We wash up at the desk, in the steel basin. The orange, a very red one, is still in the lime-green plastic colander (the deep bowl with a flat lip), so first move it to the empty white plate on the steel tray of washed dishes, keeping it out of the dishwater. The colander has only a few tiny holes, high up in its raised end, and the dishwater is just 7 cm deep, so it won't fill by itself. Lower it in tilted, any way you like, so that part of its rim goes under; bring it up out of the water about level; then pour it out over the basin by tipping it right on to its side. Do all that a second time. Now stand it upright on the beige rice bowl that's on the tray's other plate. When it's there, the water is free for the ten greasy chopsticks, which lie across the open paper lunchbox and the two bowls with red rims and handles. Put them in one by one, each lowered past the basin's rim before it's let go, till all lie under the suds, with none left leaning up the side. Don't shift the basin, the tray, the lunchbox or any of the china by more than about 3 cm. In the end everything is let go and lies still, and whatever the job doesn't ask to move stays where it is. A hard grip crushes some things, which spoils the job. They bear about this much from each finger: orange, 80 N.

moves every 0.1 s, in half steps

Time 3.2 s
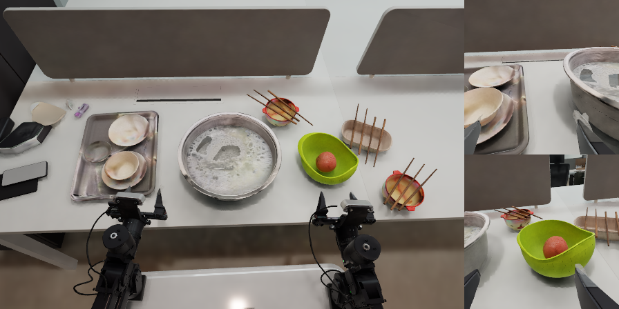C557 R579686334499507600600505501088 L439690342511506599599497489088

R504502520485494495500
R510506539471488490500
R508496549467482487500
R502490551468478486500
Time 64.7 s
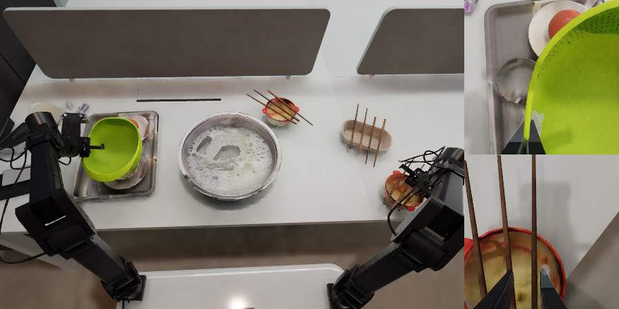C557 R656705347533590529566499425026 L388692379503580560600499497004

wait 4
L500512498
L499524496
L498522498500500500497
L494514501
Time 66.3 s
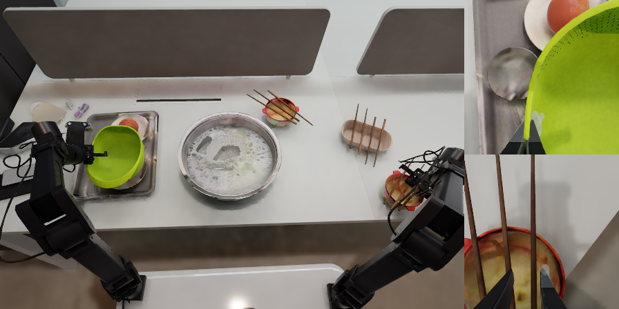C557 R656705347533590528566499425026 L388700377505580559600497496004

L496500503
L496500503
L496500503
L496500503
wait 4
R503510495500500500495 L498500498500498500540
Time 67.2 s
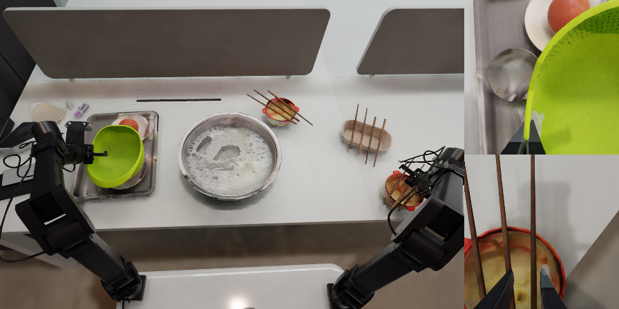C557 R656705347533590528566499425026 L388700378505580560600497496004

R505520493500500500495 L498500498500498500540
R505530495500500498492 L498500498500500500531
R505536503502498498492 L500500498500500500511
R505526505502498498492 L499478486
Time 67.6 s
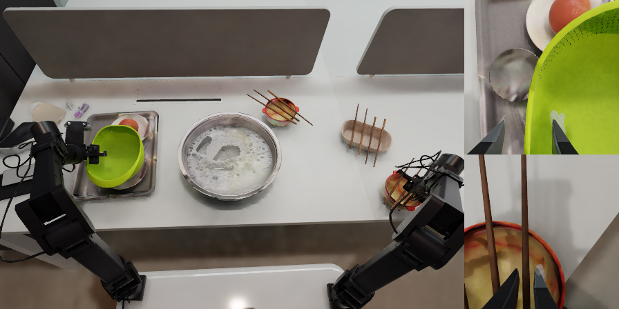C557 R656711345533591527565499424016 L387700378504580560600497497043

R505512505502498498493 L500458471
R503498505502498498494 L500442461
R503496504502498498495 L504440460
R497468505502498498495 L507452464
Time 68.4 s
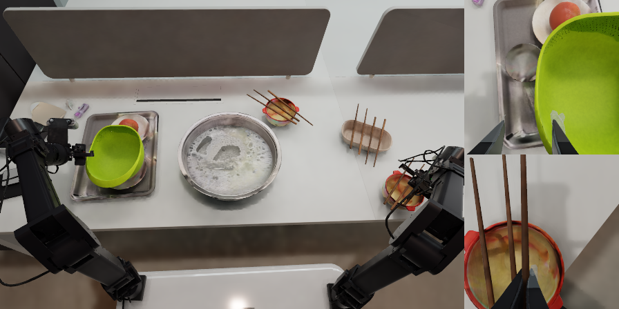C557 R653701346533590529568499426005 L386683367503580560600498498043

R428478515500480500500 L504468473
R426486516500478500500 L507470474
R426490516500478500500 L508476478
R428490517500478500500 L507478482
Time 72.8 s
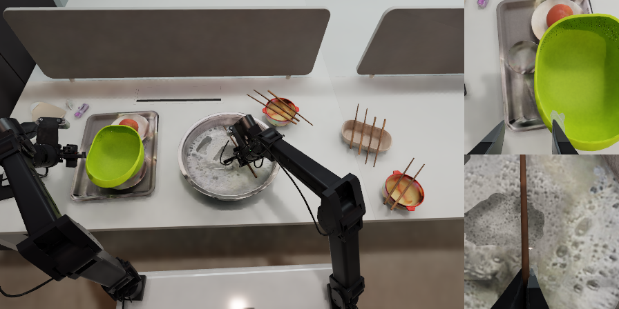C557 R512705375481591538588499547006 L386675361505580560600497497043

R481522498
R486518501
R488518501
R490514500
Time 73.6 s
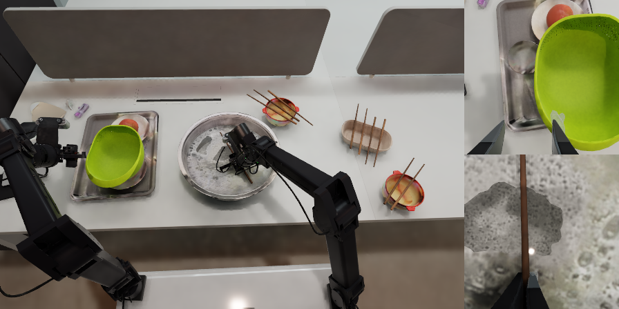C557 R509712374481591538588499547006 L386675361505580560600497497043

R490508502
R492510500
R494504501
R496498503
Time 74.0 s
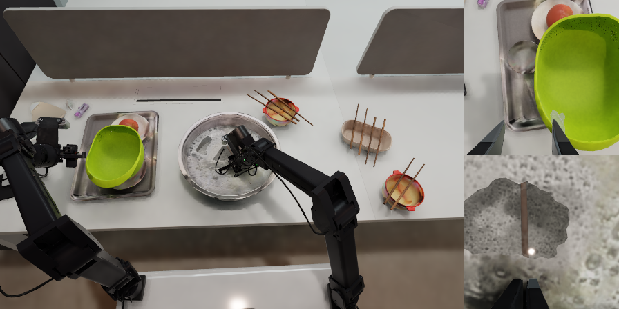C557 R508714373481591538588499547006 L386675361505580560600497497043

R496496503
R496496503
R496496503
R496496503
R496496503
R498496500
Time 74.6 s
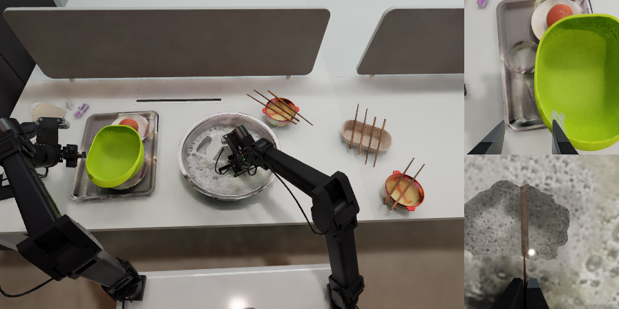C557 R508714374480590538588499547006 L386675361505580560600497497043

R498498500
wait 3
R500486500500500500521
R500474500500500500521
R516454499500500500513
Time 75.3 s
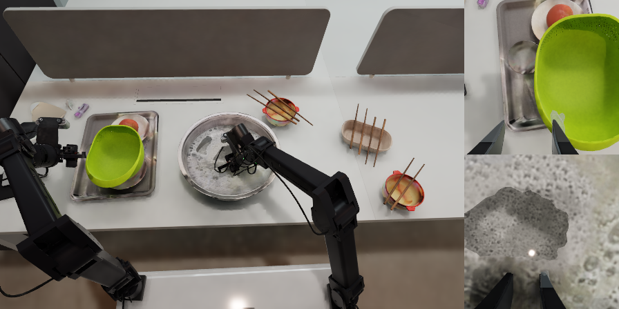C557 R508711374480590539588499547025 L386675361505580560600497497043

R534440497
R546432496
R554436497500502498500
R558448492498504498500
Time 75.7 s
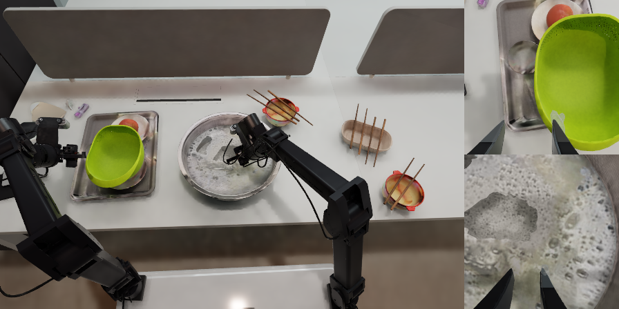C557 R516699374481590540589499545025 L386675361505580560600497497043

R563454489498506498500
R569466486498510500500
R572476483498512498500
R576488484498516498500
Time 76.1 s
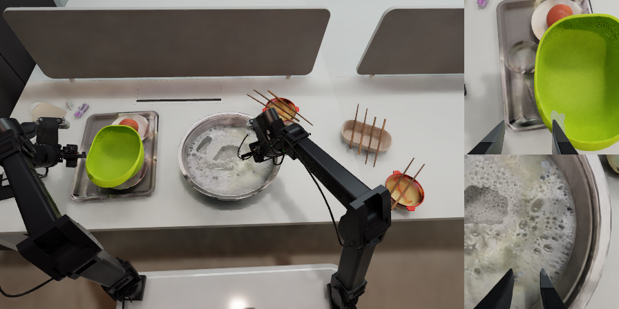C557 R527693373484590541592499539025 L386675361505580560600497497043

R576494484498518500500
R576500484498518500500
R577500488500520500500
R575500488500520500500
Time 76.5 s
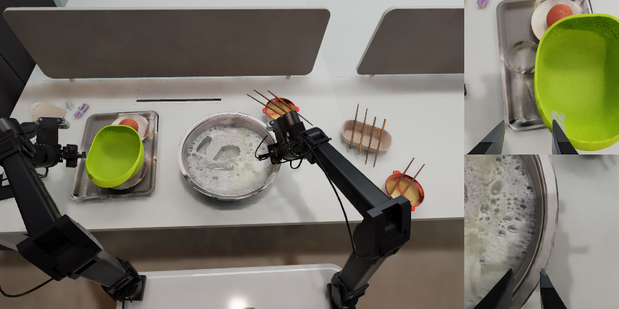C557 R543693370490590542596499527025 L386675361505580560600497497043

R575500488500520500500
R575500486500520502500
R577500486500522502500
R577502486500522500500
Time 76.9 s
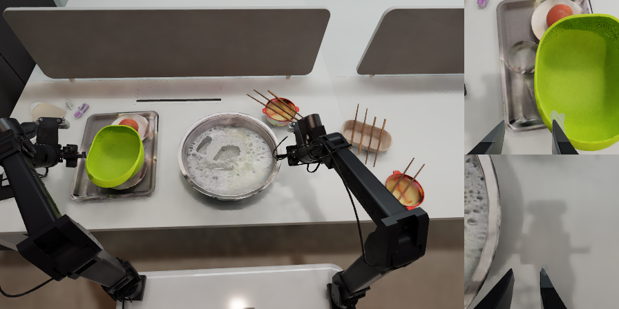C557 R557692367495590543599499513025 L386675361505580560600497497043

R575504486500520500500
R575504486500520500500
R575504486500520500500
R575504486500520500500
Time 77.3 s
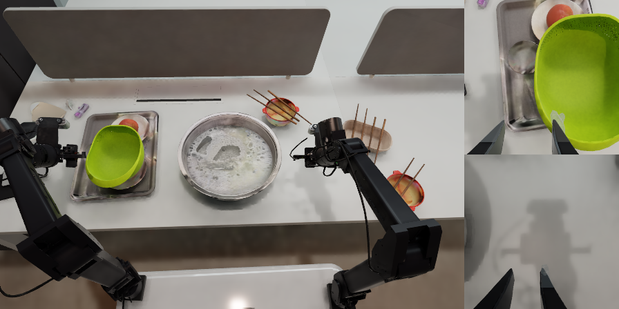C557 R572693365502590543600499499025 L386675361505580560600497497043

R574506484500518500500
R574506484500518500500
R574506484500518500500
R572504485500518502500
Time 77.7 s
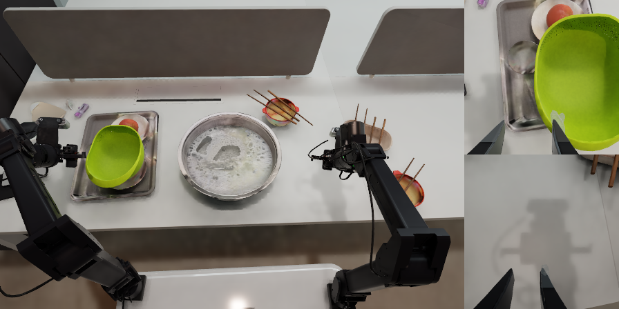C557 R587694363508590543599498485025 L386675361505580560600497497043

R572504485500518502500
R572504485500518500500
R572506485500518500500
R572506485500516500500
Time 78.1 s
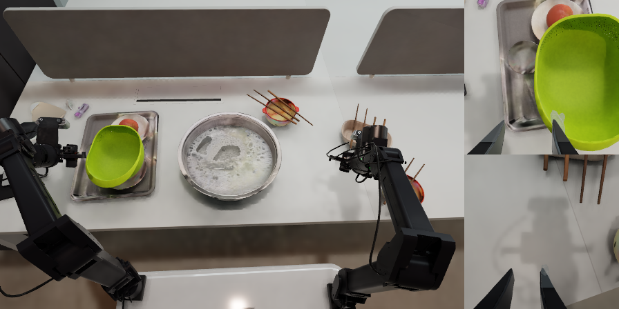C557 R601695360514590542596498471025 L386675361505580560600497497043

R572506485500516502500
R571506487498518502500
R571508487498518500500
R571508487498518500500
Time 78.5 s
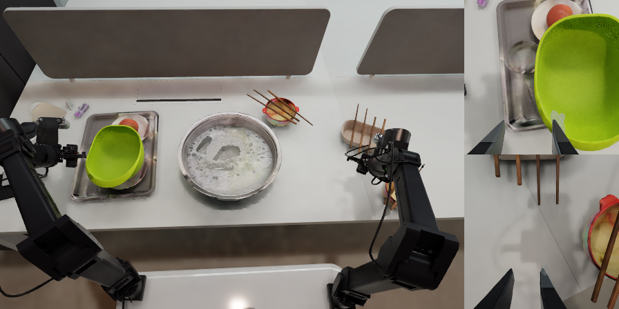C557 R615695357519590539591498459025 L386675361505580560600497497043

R573506487500518500500
R575504486500516502500
R573504487500516502500
R573504489500518500500
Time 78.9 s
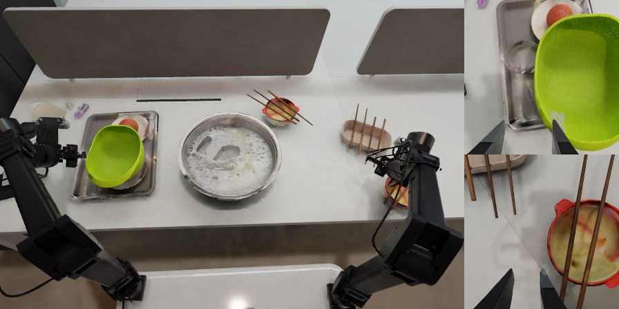C557 R628696355524590537586498448025 L386675361505580560600497497043

R571506489500518500500
R573506489500518500500
R575506486500518502500
R545504493500510502500
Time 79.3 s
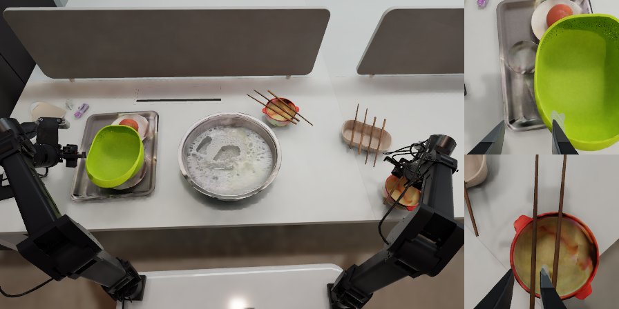C557 R643697353528590533578498438025 L386675361505580560600497497043

R538506494500508502500
R538506496500508500500
R534508495500508500500
R526514497500506500500
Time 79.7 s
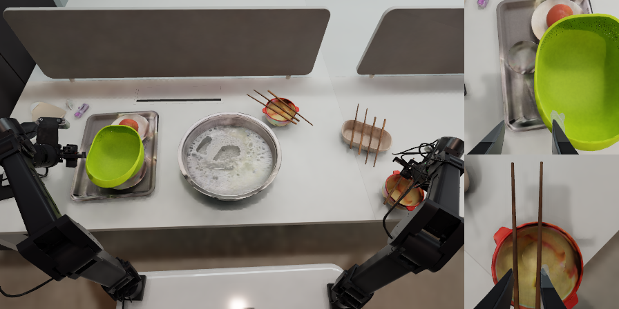C557 R650698352530590532574499433025 L386675361505580560600497497043

R522518499500504500500
R520518500
R514518499500502502500
R508518500
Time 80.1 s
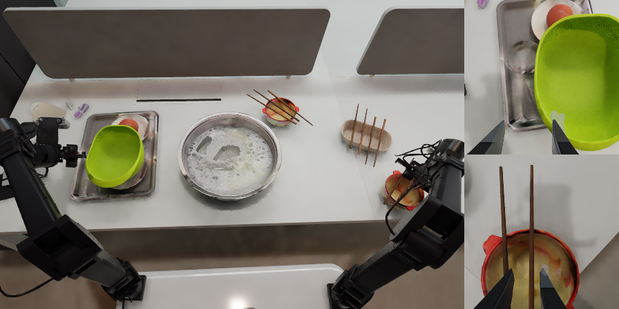C557 R653701352531590531573498431025 L386675361505580560600497497043

R506520501
R502518502
R502518500
R500518500
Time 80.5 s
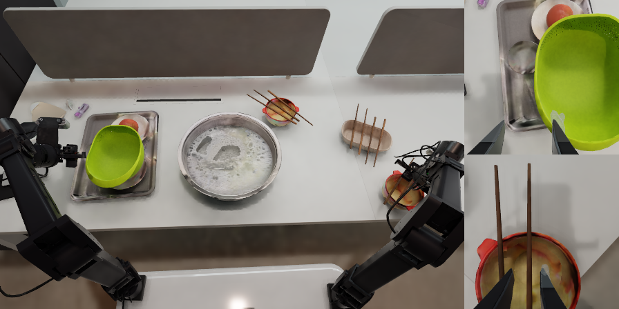C557 R654703352531590531572499431025 L386675361505580560600497497043

R500518500
R500514500
R500508500
R500506500
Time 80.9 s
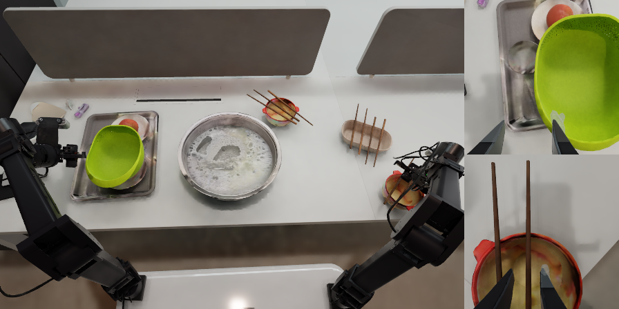C557 R654705352531590531572499431025 L386675361505580560600497497043

R498506500
R498506500
R500504500
R500504498
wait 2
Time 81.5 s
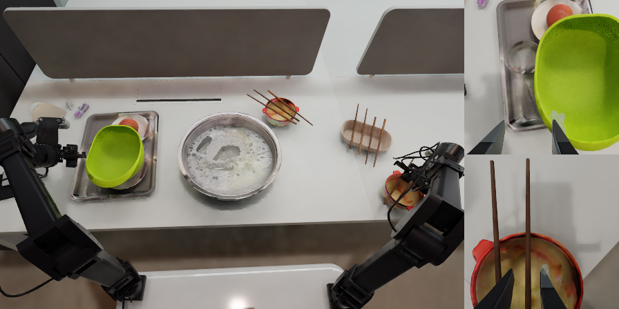C557 R654705352531590531573499431025 L386675361505580560600497497043

hold
R498524500500502500494
R498548502500502500494
R500542502500502500489
R503520504500502498489
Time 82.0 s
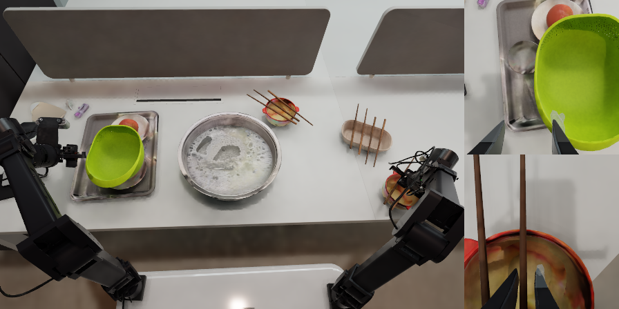C557 R654712351530590530572499431014 L386675361505580560600497497043

R503500505502500498491
R500498502500500498494
R492458502500498498495
R484418501500498500495
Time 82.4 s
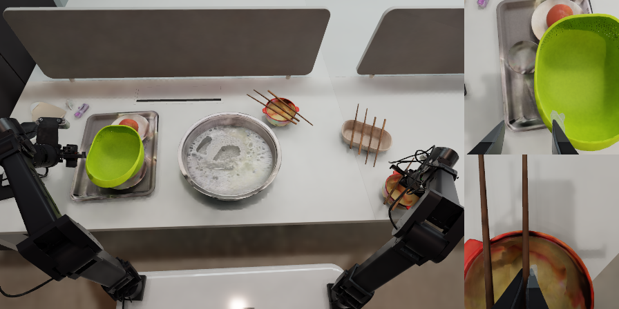C557 R653709352530590531573499431005 L386675361505580560600497497043

R462418506502492498500
R444448508500486500500
R426482507496482503504
R424492508498482500500
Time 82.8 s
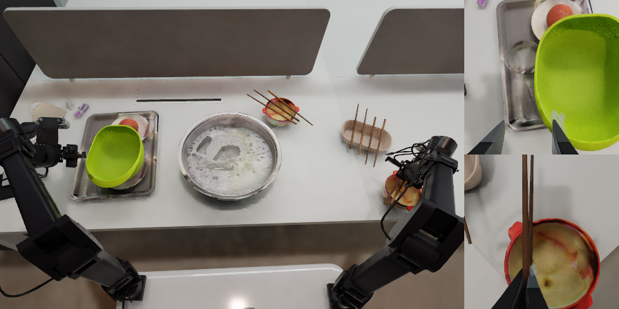C557 R645700354528590533578499437005 L386675361505580560600497497043

R424492510500482500500
R427490511500482500500
R429490511500482500500
R426490509500482500500
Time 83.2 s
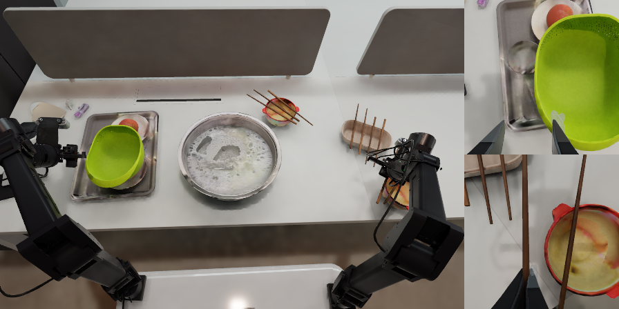C557 R629698357523590537586499449005 L386675361505580560600497497043

R426492509500482498500
R428492509500482498500
R428492509500482500500
R430492508498484500500
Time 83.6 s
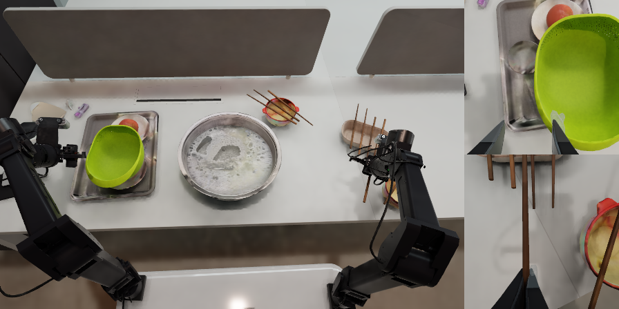C557 R616697359518590540592499460005 L386675361505580560600497497043

R428492509498484500500
R428492509500484498500
R430490508500484498500
R430492508500484500500
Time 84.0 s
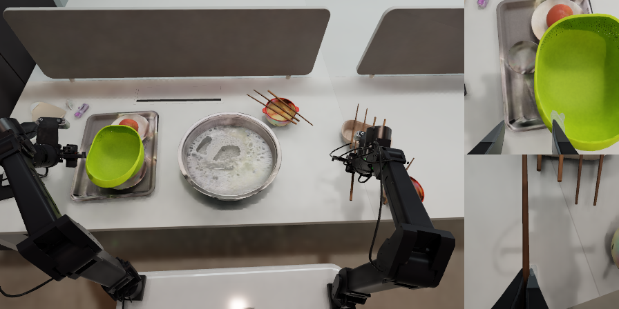C557 R600696361512590542596499473005 L386675361505580560600497497043

R430492508500484500500
R429488511502484500500
R429486513502484500500
R431486512500484500500
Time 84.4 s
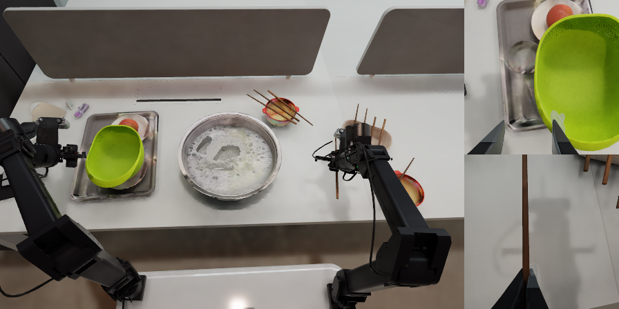C557 R588695363507590543599500484005 L386675361505580560600497497043

R431490512500484498500
R431494512500484498500
R431494512500484498500
R431492514500484500500
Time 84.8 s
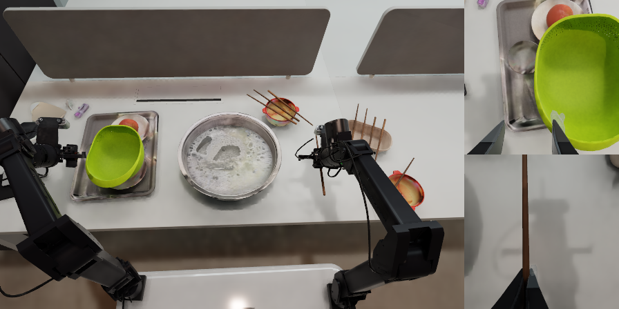C557 R573694366501590544600499498005 L386675361505580560600497497043

R432494516500484500500
R430496517500484500500
R430496517500484498500
R430496517500484498500
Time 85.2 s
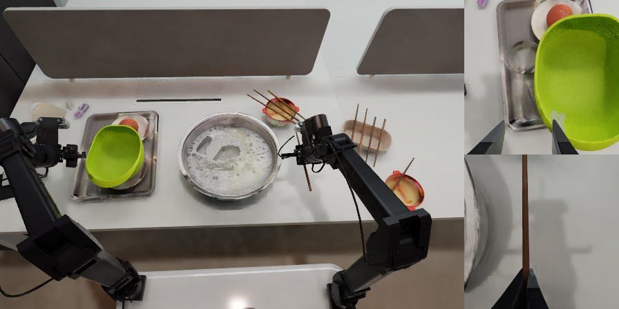C557 R559693369496590543599499511005 L386675361505580560600497497043

R432496518500486498500
R433496520500486500500
R433498520500486500500
R433498520500484500500
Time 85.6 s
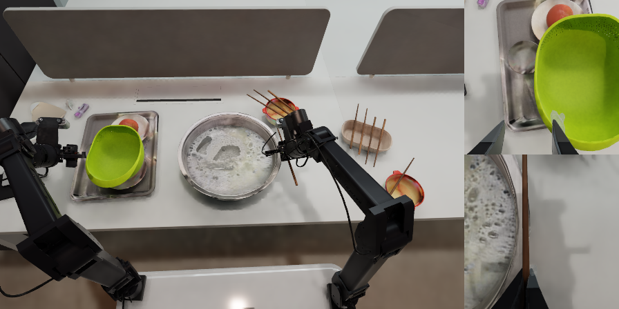C557 R546693373491590543598499521005 L386675361505580560600497497043

R431498521500484498500
R431498521500484498500
R430498519500482498500
R430498519500482500500
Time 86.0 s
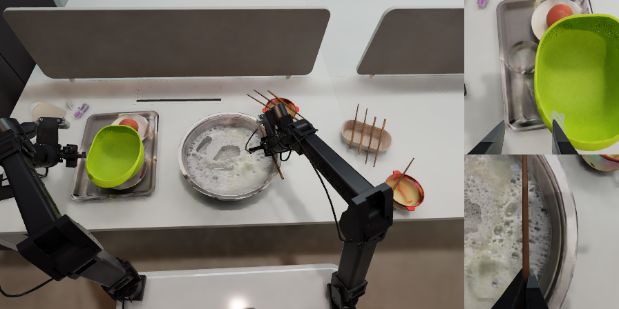C557 R532693377487590542595499531005 L386675361505580560600497497043

R430500519500482500500
R430500517500482500500
R431510512500484498500
R433520510500484498500
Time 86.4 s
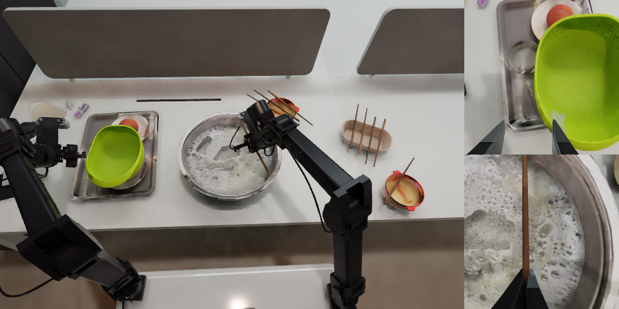C557 R519695381483590540591499542005 L386675361505580560600497497043

R440536504498488498500
R449544500500492500500
R469524500
R477524499
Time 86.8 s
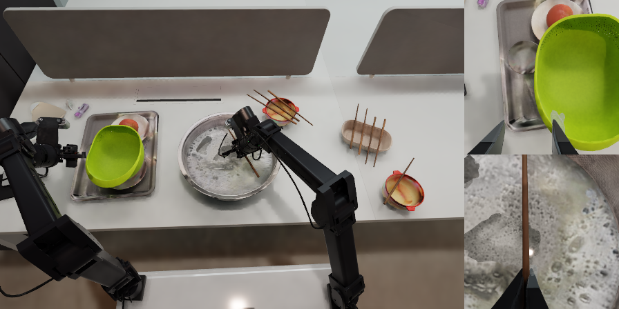C557 R511702381481590538588499547005 L386675361505580560600497497043

R481530498
R485526497
R485522497
R487520499
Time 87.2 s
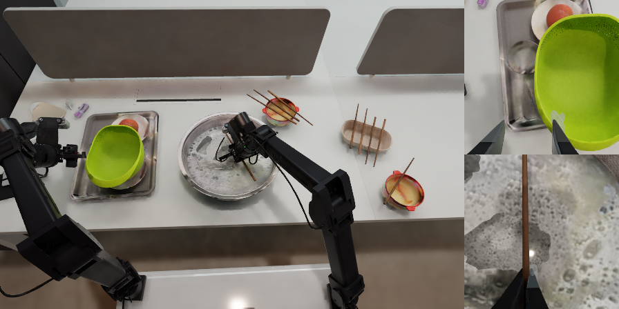C557 R508707380480590539588499547005 L386675361505580560600497497043

R489520498
R491518498
R494512499
R494512499
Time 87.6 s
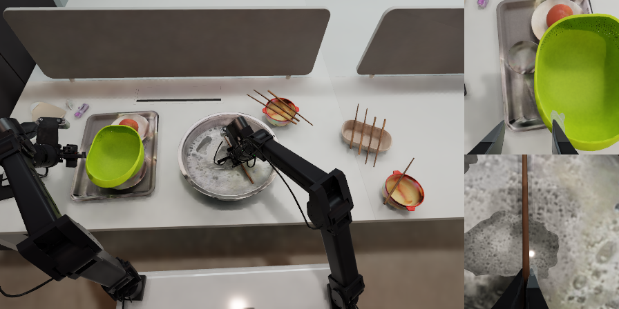C557 R507711379480590539588499547005 L386675361505580560600497497043

R494510499
R494510499
R494512499
R493512497
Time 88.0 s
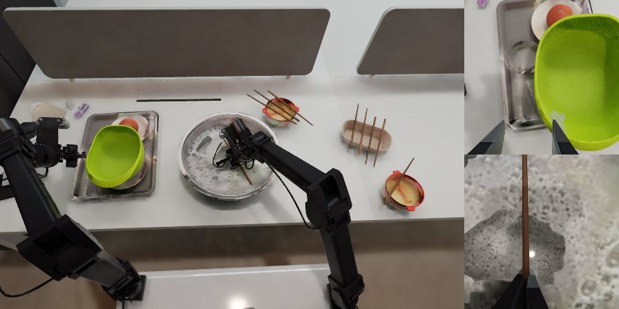C557 R506712379480590539588499547005 L386675361505580560600497497043

R496506499
hold
hold
hold
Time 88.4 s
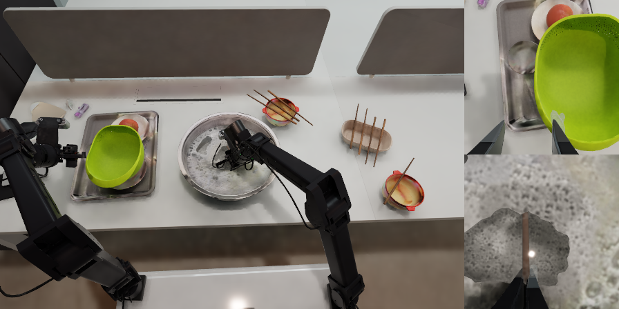C557 R506714379480590539588499547005 L386675361505580560600497497043

R500486502500500500522
R500474500500500500522
R517456492500500500514
R536446486
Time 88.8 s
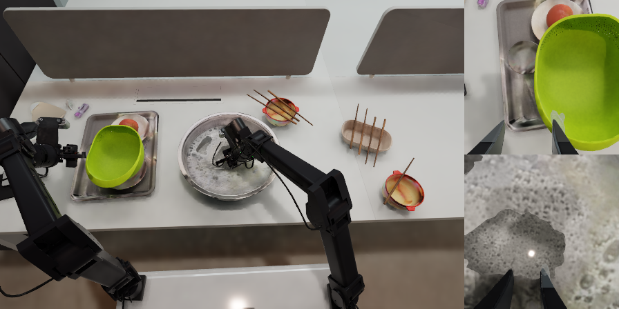C557 R507709378481590539588499547026 L386675361505580560600497497043

R547436482
R552438485
R557448480498502498500
R559452479498504498500
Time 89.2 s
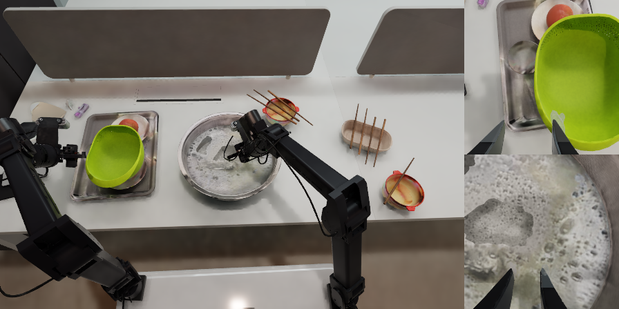C557 R517698376482590540590499544026 L386675361505580560600497497043

R565462478498508498500
R567468480500510500500
R570478481500514500500
R572484485500516500500
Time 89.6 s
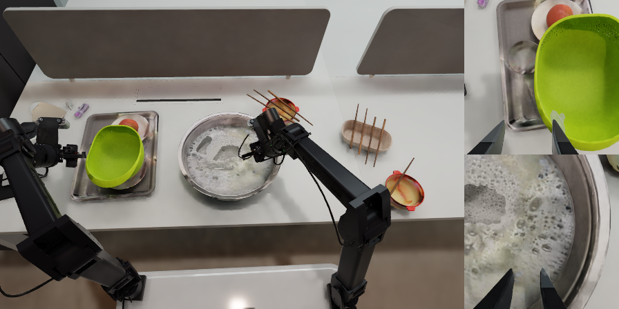C557 R527694373484590540592499539026 L386675361505580560600497497043

R575490486500518500500
R575494488500518500500
R574494491502520502500
R574494491502520502500
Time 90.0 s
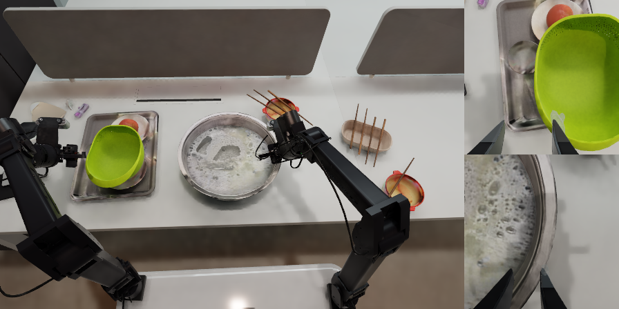C557 R541693371489590541596499528026 L386675361505580560600497497043

R573494489502520502500
R573496489502520500500
R573498489500520500500
R573498489500522500500
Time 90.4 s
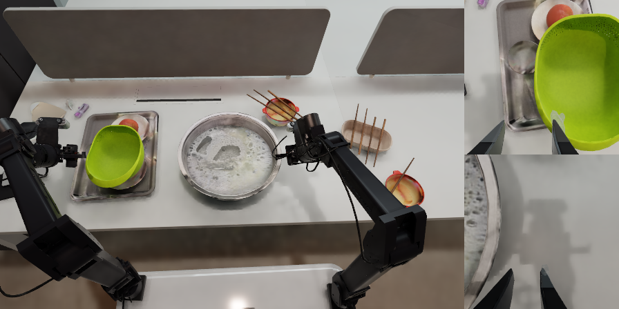C557 R557693368495590542599499514026 L386675361505580560600497497043

R573498489502522500500
R573498489502520500500
R573500489502520502500
R573500489502520502500
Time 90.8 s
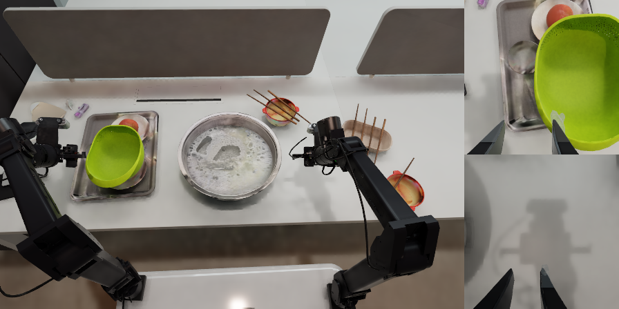C557 R572694366502590543600498500026 L386675361505580560600497497043

R571500487500518500500
R571500487500518500500
R571502487500518500500
R571502487502518500500
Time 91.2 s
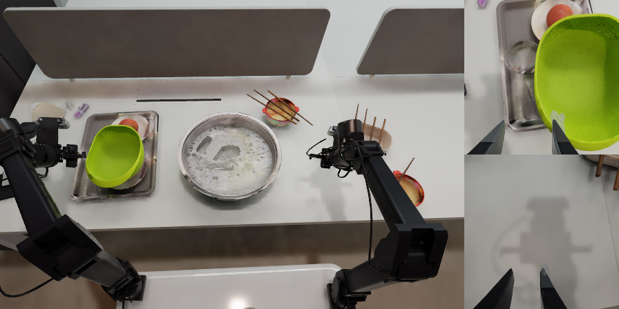C557 R586695364508590542599498486026 L386675361505580560600497497043

R571502487502518502500
R571500487502518502500
R571500487500518500500
R569500488500518500500
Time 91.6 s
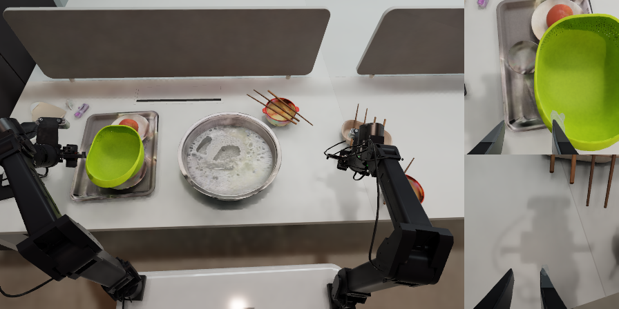C557 R600695362513590541596499473026 L386675361505580560600497497043

R571502487500518500500
R571504489500516500500
R571504489500516500500
R569504490502518500500
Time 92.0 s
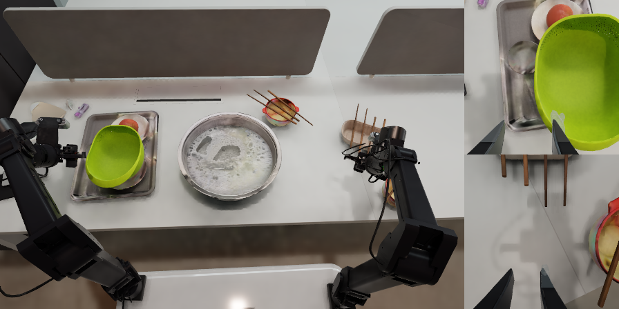C557 R614696359518590539592498460026 L386675361505580560600497497043

R572500491502518500500
R572500491502518500500
R572502491500518500500
R572502491500518500500
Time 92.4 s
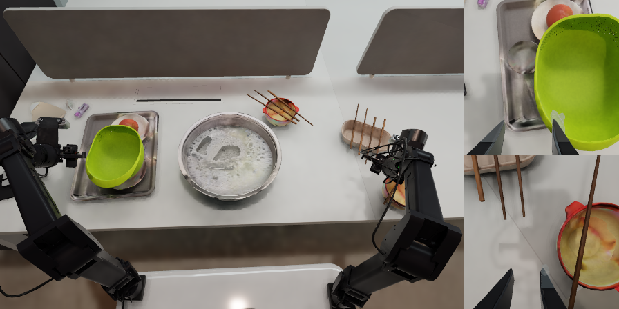C557 R628697357524590536586498448026 L386675361505580560600497497043

R571502489502516500500
R569500490502516500500
R542498495502510502500
R535502499502508502500
